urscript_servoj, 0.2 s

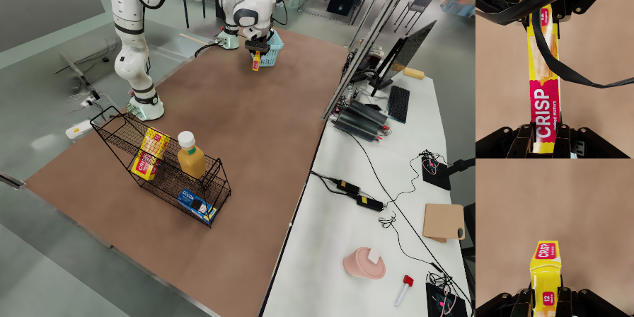R joints 28 14 14 -102 18 126 109, 463 -35 283, -8 35 -93, -97 -22 -1, 27. L joints -26 14 -24 -98 9 110 27, 436 82 300, 2 3 -100, -98 -19 -2, 26. Camera 851 -1140 871, -21 53 -82, 89 46 7
servoj([0.4835, 0.2498, 0.2473, -1.7829, 0.3089, 2.1916, 1.8995]) # right
rq_move(179) # right
servoj([-0.4489, 0.2415, -0.4221, -1.7121, 0.1584, 1.9134, 0.4704]) # left
rq_move(181) # left

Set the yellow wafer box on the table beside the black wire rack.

servoj([0.4841, 0.2457, 0.2461, -1.7843, 0.3086, 2.1888, 1.9078]) # right
rq_move(255) # right
servoj([-0.4479, 0.2435, -0.4211, -1.7072, 0.1589, 1.9106, 0.4731]) # left
rq_move(68) # left
